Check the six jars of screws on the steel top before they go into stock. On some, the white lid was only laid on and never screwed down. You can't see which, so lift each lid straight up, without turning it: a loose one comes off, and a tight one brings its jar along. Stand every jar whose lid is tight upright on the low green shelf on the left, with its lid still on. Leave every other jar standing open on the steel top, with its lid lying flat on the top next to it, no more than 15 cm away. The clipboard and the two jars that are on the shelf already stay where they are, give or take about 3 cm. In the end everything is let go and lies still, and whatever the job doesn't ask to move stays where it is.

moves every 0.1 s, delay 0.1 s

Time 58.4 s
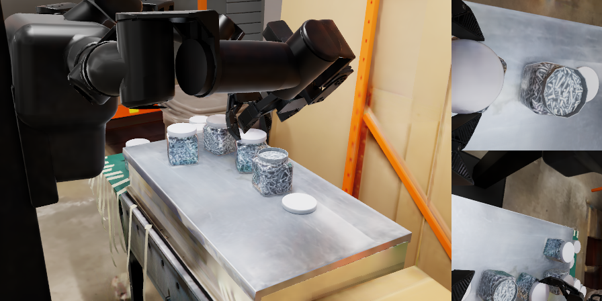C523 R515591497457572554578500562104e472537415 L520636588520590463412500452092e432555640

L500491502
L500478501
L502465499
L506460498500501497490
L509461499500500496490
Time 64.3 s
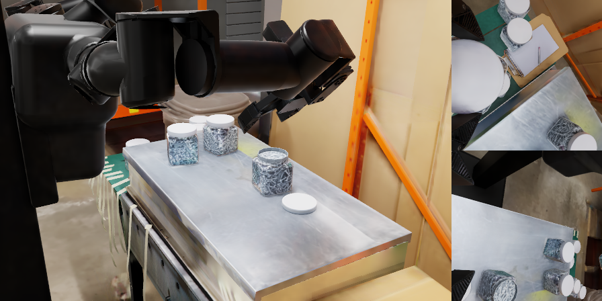C523 R515591497457572554578500562104e472537415 L432608684542591495488500401091e341559641

L474512525499492501490
L475516524500492501490
L476520522499493501490
L477525519499493501490
L478528519499493501490
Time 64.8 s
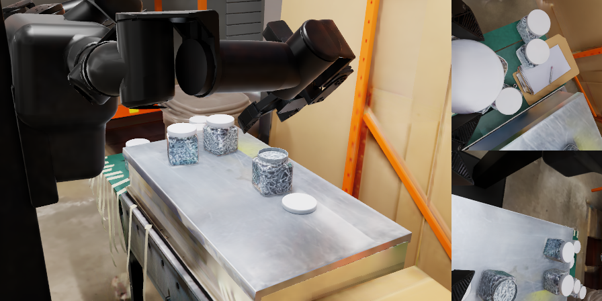C523 R515591497457572554578500562104e472537415 L421614697543590501501501400091e338561638

L481531515499493501490
L484533513499493501490
L487535510498494501490
L489536508498494501490
L490537506499494501490
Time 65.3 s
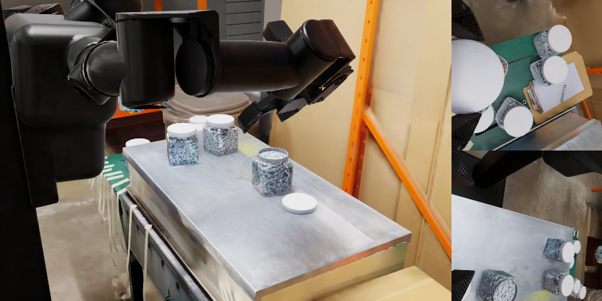C523 R515591497457572554578500562104e472537415 L413629705542591506514500401091e336563636

L493537504499495501490
L494538502499495501490
L496538501499496501490
L498537499499496500490
L499538499499496500490
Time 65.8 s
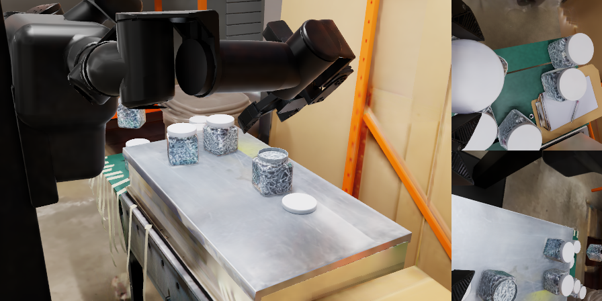C523 R515591497457572554578500562104e472537415 L409646708541591510524500403091e337566636

L500538498499496501490
L500538497499497501490
L501537497499498501490
L501534497499498501490
L500524497
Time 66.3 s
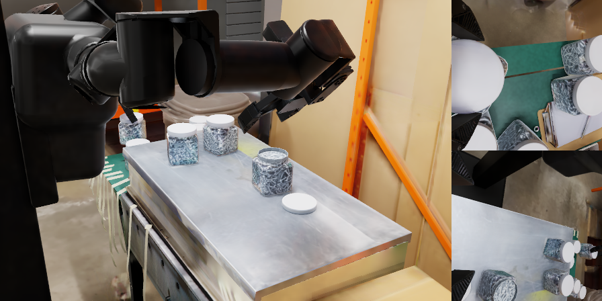C523 R515591497457572554578500562104e472537415 L409664708540591513531500405091e339568638

L501519497500500501490
L502518499
L501518498
L500515498499500501490
L500512498
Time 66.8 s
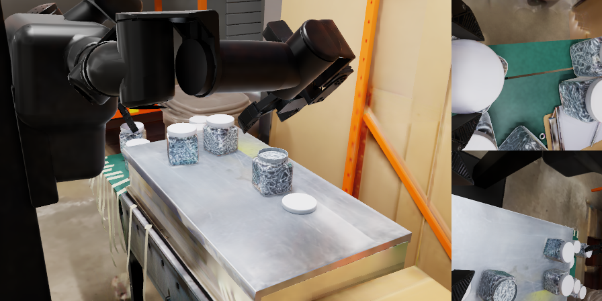C523 R515591497457572554578500562104e472537415 L409673708540591514533500405091e343569640

L501509498
L500509498
L500509498
L499509498
L500508498
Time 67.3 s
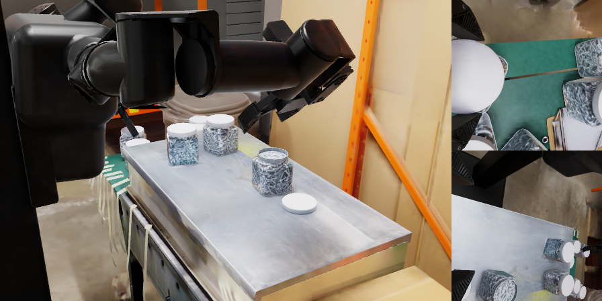C523 R515591497457572554578500562104e472537415 L409677708540591514533500406091e345569642

L500505499
L500503499
L500501499500500500514
L500501498500500500513
L500501498500501501510
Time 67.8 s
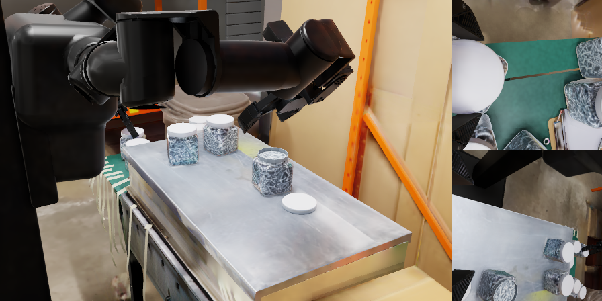C523 R515591497457572554578500562104e472537415 L410678709541590514533500406095e346569643

L494507494498501502505
L493507494
L495504497
L498502498
L499502499
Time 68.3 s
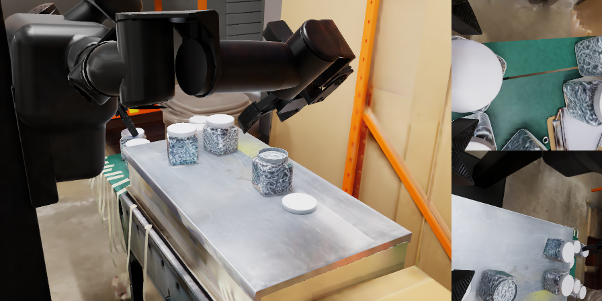C523 R515591497457572554578500562104e472537415 L410678708540591513532500405103e346568643

hold
hold
hold
hold
hold
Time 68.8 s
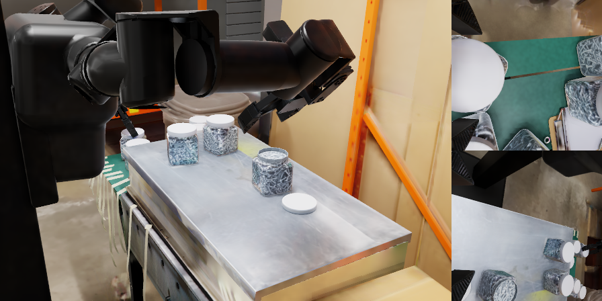C523 R515591497457572554578500562104e472537415 L409679708540591513532499405103e346568643

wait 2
L500494500
L500488500501500500500
L500475500
L499466498
L503456496
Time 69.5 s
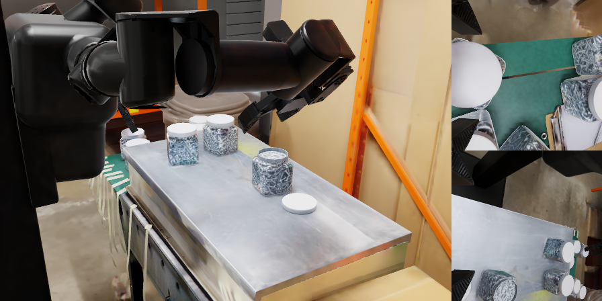C523 R515591497457572554578500562104e472537415 L410672708539591513532500405103e342568640

L505452491
L509451486
L510453483
L513455478
L515457476
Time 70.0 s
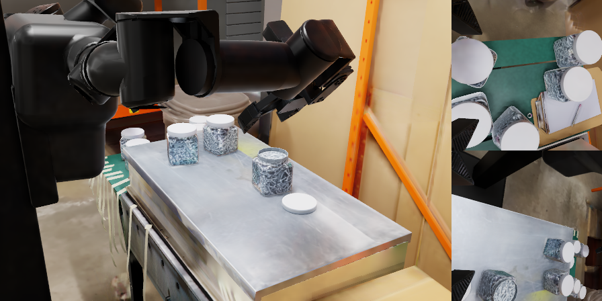C523 R515591497457572554578500562104e472537415 L413649701539591513532500405103e336567635

L517459474
L518459473
L519460472
L520461472
L518468478
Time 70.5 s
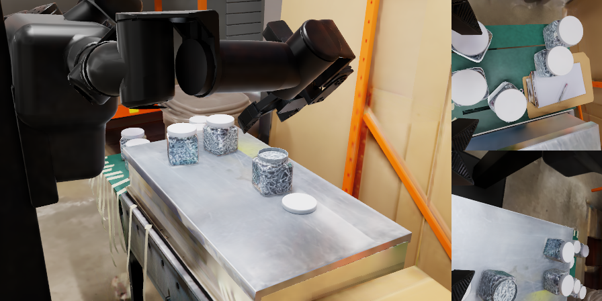C523 R515591497457572554578500562104e472537415 L421631685539591513533499406103e335567635

L516473484e505489507
L509484493e501487504
L500497500
L497502501
hold
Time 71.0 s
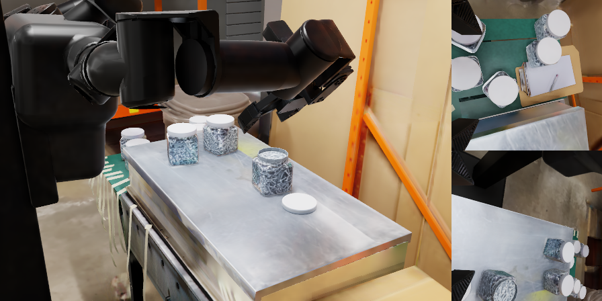C523 R515591497457572554578500562104e472537415 L426622680540591513532500405103e337565637

hold
hold
L508498497501503500500e504497504
L532494483503511500500e515489513
L562490459505524500500e530480525
L580493431505535501500e545473532
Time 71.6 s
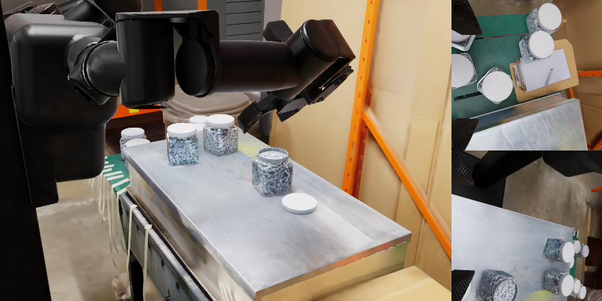C523 R515591497457572554578500562104e472537415 L435620675542590512522503403103e341563640

L582499404503541502500e557471533
L568508382501544503500e564472529
L546515372499544503500e566476522
L521518378496540504500e561481515
L503516401496532505500e551487508
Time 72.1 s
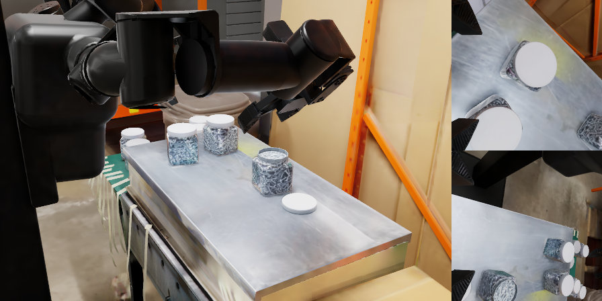C523 R515591497457572554578500562104e472537415 L468621624540590483454504411103e367550653

L497511439498520504500e535493504
L496506473499508502500e516497501
L498502493
hold
hold
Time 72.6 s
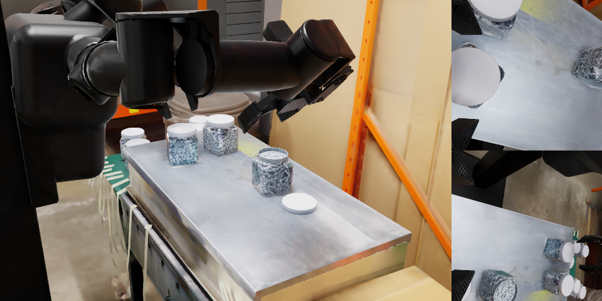C523 R515591497457572554578500562104e472537415 L468625602532591472434500425103e380547655

hold
L499508500
L499516500
L498524500
L497527500
L496523500
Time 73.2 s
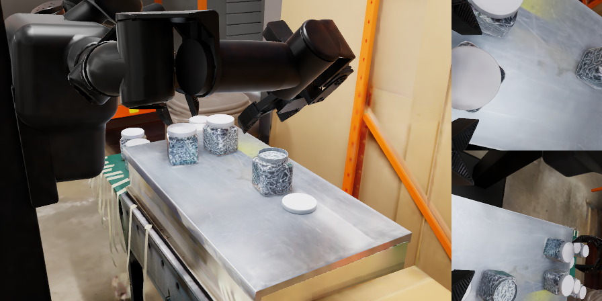C523 R515591497457572554578500562104e472537415 L468631603532591473434501425103e380549655

L497518500
L499510501500500500469
L499505501500500500469
L499501500500500500474
L499501500500500501484
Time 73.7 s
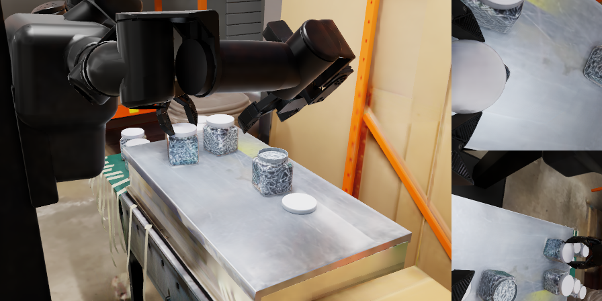C523 R515591497457572554578500562104e472537415 L468636602532591472434500425089e380551655

L499501500500500501484
L499501501500500500484
L499495501
L499490500
L500478500
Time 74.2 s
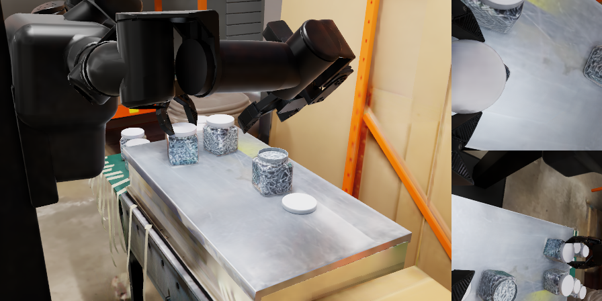C523 R515591497457572554578500562104e472537415 L467636602532591472434500425089e380551655

L501469500
L503469501
L505472502
L503484502
L503493501
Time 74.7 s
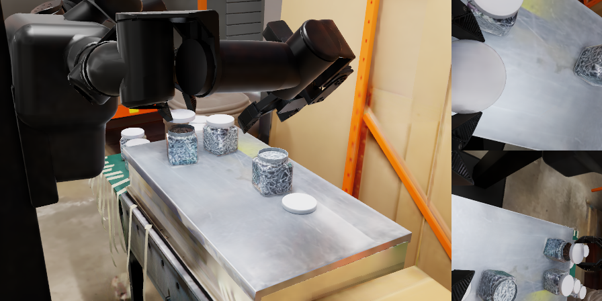C523 R515591497457572554578500562104e472537415 L467624602531591472434499425089e379547655

L502498501
L501498501
L501498501
L501498500
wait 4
L493502506
L487504511
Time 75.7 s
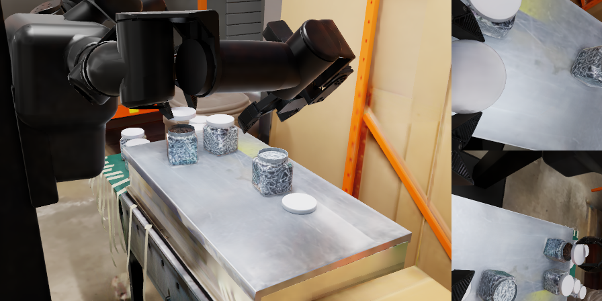C523 R515591497457572554578500562104e472537415 L467623603532591472434500425089e378547655

L479506517
L474507519
L472508520
L473508520
L475513518
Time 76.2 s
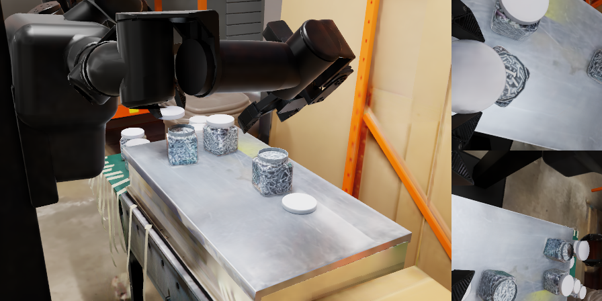C523 R515591497457572554578500562104e472537415 L456626612532591473433501426089e362553652

L476519515
L478526511
L481530509
L484534505
L486536504499498503490
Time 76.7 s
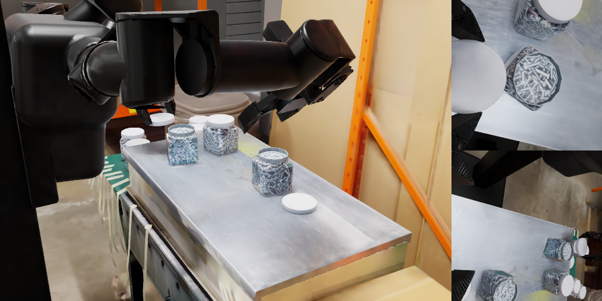C523 R515591497457572554578500562104e472537415 L448635620533590473433502425090e348560645

L489537501499499503490
L493533500
L494524498
L495519498
L498517499
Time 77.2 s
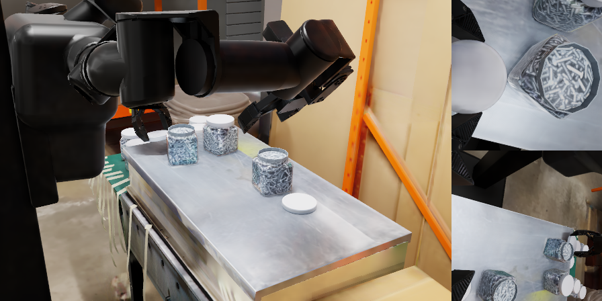C523 R515591497457572554578500562104e472537415 L445650621532591473435501424089e347561645

L497517499
L498514499
L498512499
L498507498
L498507498
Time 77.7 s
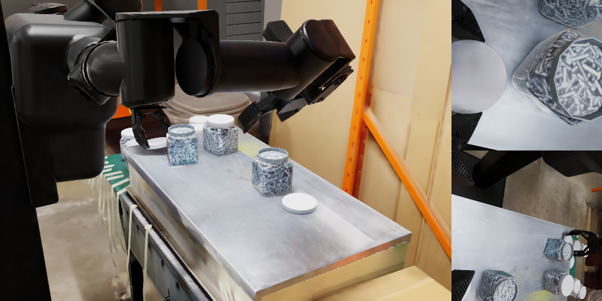C523 R515591497457572554578500562104e472537415 L445656621532591473435500424089e349561646

L499508499
L499509499
L499509499
L499507498
L498504498500500500515
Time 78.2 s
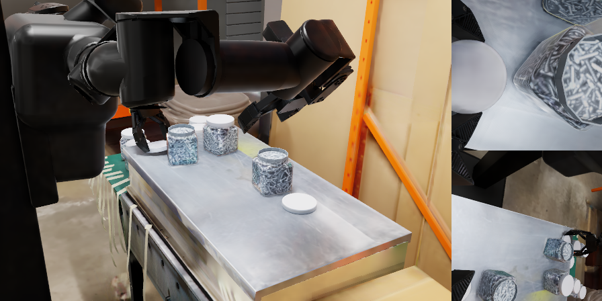C523 R515591497457572554578500562104e472537415 L445659621532591473434500424090e350561646

L498503499500500500515
L498502499499500500512
L499501499499500500506
L498502500
hold
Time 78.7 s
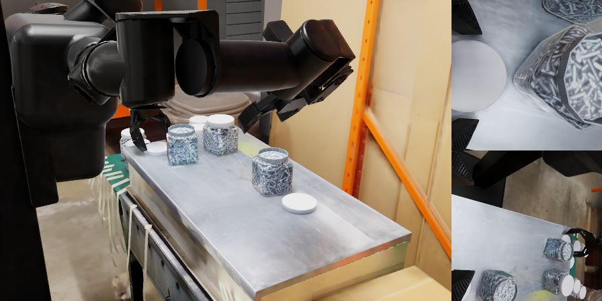C523 R515591497457572554578500562104e472537415 L445659621532591473435500424103e350561646

hold
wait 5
L500492500
L500485500
L506468501
L508456501
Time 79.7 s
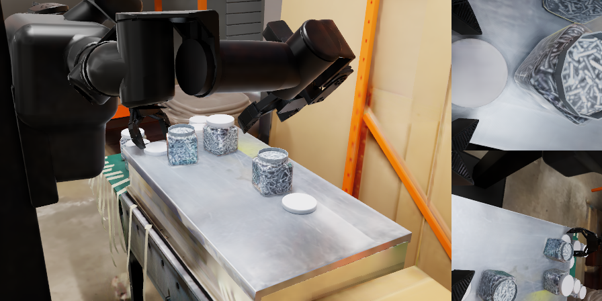C523 R515591497457572554578500562104e472537415 L443656621531591472435499424103e349561646

L521448502
L529447503
L537454504502502498500
L541462504502502498500
L540473504
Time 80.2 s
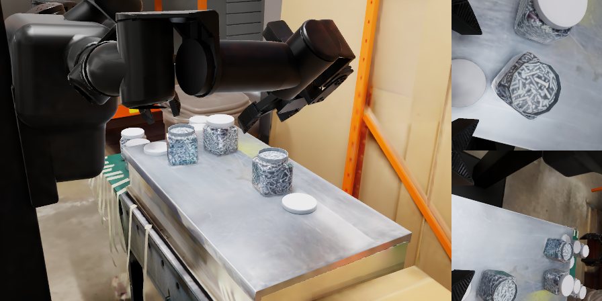C523 R515591497457572554578500562104e472537415 L454634621531591471435498424103e355557649

L537479503
L535484502
L536486502
L537488502
L537489501
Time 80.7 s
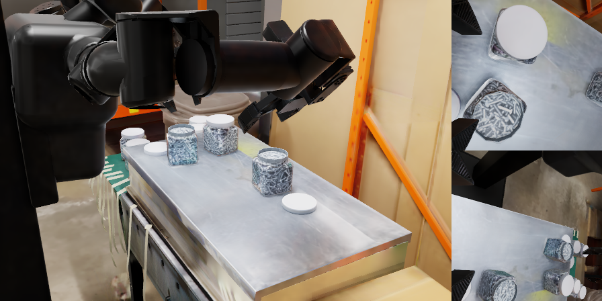C523 R515591497457572554578500562104e472537415 L471626622531591472435499424103e374550654

L537491500
L535493500
L522495499
L519497498
L520498498
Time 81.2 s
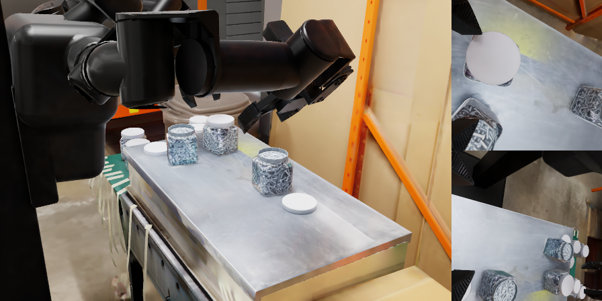C523 R515591497457572554578500562104e472537415 L486623624531591473434500425103e388546655

L520498498
L516498498
L512501498
L510503498
L508504499
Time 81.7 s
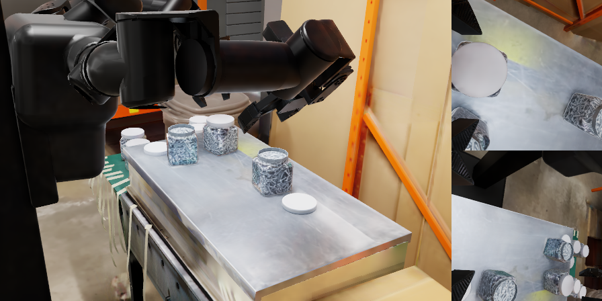C523 R515591497457572554578500562104e472537415 L493623624531591472434500425103e396545654

L507504499
L507504499
L507504499
L505503499
L503502499
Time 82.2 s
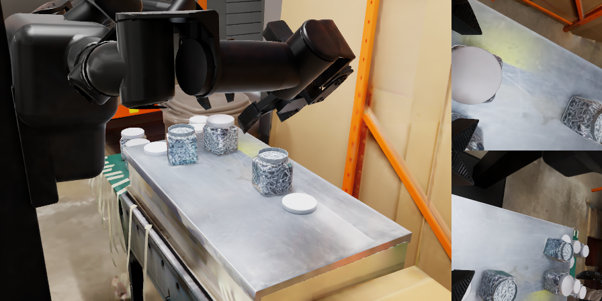C523 R515591497457572554578500562104e472537415 L497624624531591472434500425103e399546654

hold
hold
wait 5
L500508500
L500516500
L498524499
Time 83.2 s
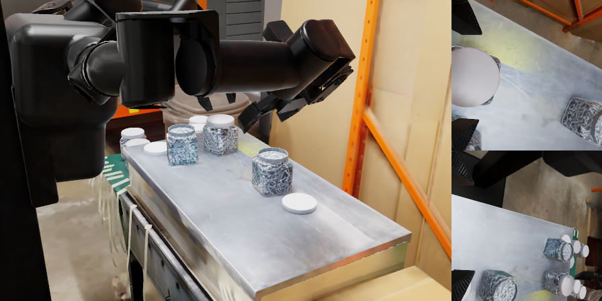C523 R515591497457572554578500562104e472537415 L498626624532591472434500425103e400546654

L498526499
L498522499
L498518500
L499509500500500500469
L499504500500500501469
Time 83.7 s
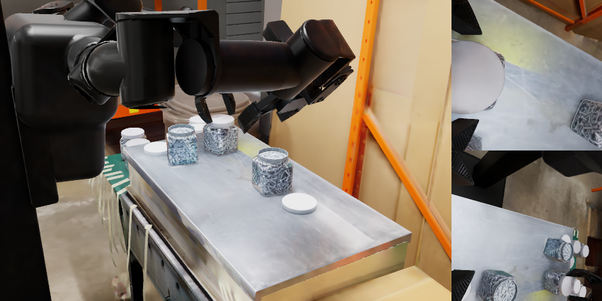C523 R515591497457572554578500562104e472537415 L497636624532591472434500425101e400550654

L500500500500500500474
L500500500500500500483
L499500500500500500483
L499500500500500500483
L499494500
L499489500
L501476500
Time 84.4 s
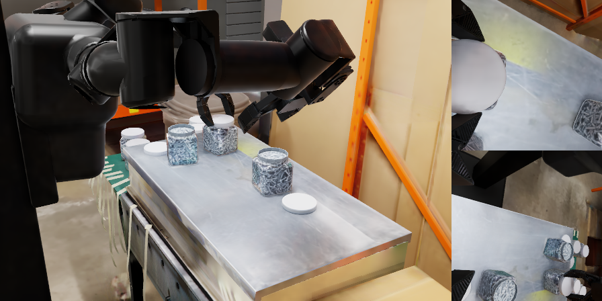C523 R515591497457572554578500562104e472537415 L496637624530591473434500425090e401550654

L505463499
L509459500500500497490
L510462500500500496490
L508475500500500497490
L507485499500501497490
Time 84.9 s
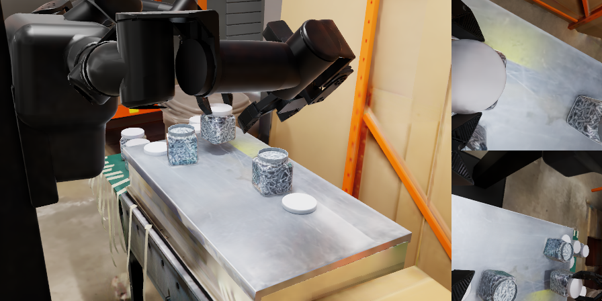C523 R515591497457572554578500562104e472537415 L495627624529592473434498425090e400546654

L506490499
L506490499
L506490499
L507490500
L506492500
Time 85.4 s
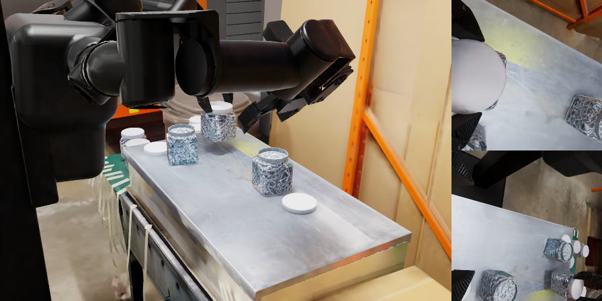C523 R515591497457572554578500562104e472537415 L496625624530591473434499425090e400545654

L503495500
L501497500
hold
hold
hold
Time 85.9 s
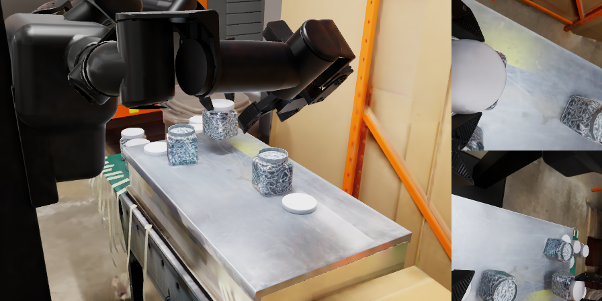C523 R515591497457572554578500562104e472537415 L497623624531591472434500425090e399545654

hold
L496496506500498500490
L492491513
L487493524500496500490
L483498530501495500490
L479505533500494500490
L479506531500494500490
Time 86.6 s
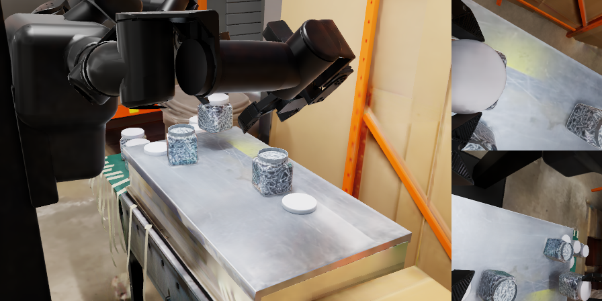C523 R515591497457572554578500562104e472537415 L492621633533591474438500422090e392545655

L480507532500494501490
L480507531500494501490
L480508531500494500490
L480508532500493500490
L480509531499492500490
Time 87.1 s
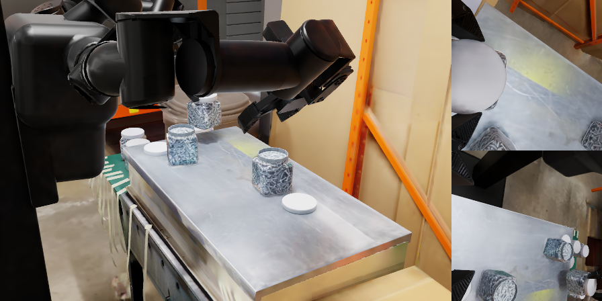C523 R515591497457572554578500562104e472537415 L482623648535591478446500416090e380548655

L480509531500492500490
L480509532500492501490
L480509531500493501490
L481509531500493500490
L480509531499492500490
